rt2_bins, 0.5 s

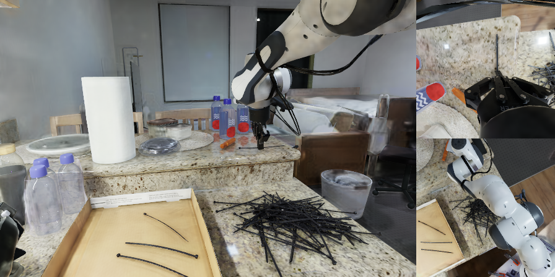R 731 -167 136, 15 -20 -97, -95 25 -20, 3. Camera 1 412 399, 87 -42 -25, -44 -90 -1

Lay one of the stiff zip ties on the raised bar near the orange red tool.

0 128 127 127 128 128 127 250
